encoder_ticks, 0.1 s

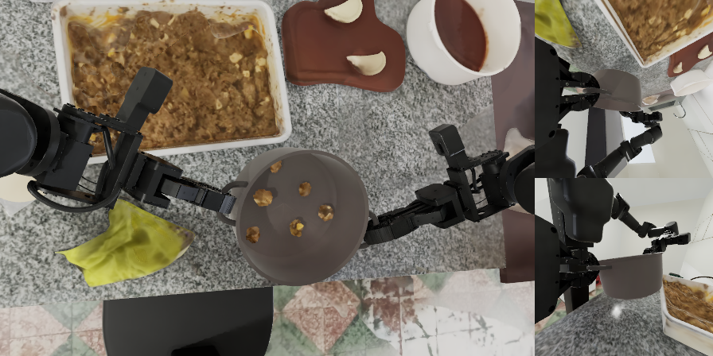R joints -50 -69 61 -98 -80 70 66, 270 -188 205, -36 88 -30, 25 -22 -94, 10. L joints -56 56 -58 -97 116 73 -13, 328 70 222, -23 -85 -47, -35 -37 86, 10. Camera 302 204 852, 9 -31 -95, -3 -95 31
1480,1258,2746,929,1138,2841,2802,10,1413,2685,1392,945,3371,2880,1905,10

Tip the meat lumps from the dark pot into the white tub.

1460,1262,2697,884,1095,2795,2712,0,1395,2739,1459,885,3260,2859,1806,0
